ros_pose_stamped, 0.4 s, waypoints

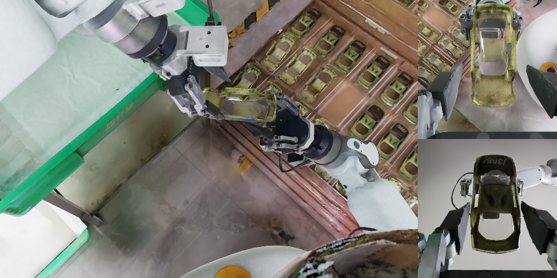R 368 -100 640, 32 69 65, -91 42 0, 53. L 387 -60 675, -24 -51 -83, -91 42 1, 66. Camera 136 52 1213, 33 -12 -94, -33 -94 0
right_pose: {position: {x: 0.3682, y: -0.0997, z: 0.6404}, orientation: {x: -0.224, y: 0.354, z: 0.487, w: 0.766}}
right_gripper: {position: 0.0532}
left_pose: {position: {x: 0.3872, y: -0.0602, z: 0.6754}, orientation: {x: 0.514, y: -0.806, z: 0.155, w: 0.250}}
left_gripper: {position: 0.0657}

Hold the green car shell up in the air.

right_pose: {position: {x: 0.3685, y: -0.0997, z: 0.6398}, orientation: {x: -0.224, y: 0.355, z: 0.487, w: 0.766}}
right_gripper: {position: 0.0118}
left_pose: {position: {x: 0.3857, y: -0.0635, z: 0.6555}, orientation: {x: 0.512, y: -0.804, z: 0.160, w: 0.256}}
left_gripper: {position: 0.0665}
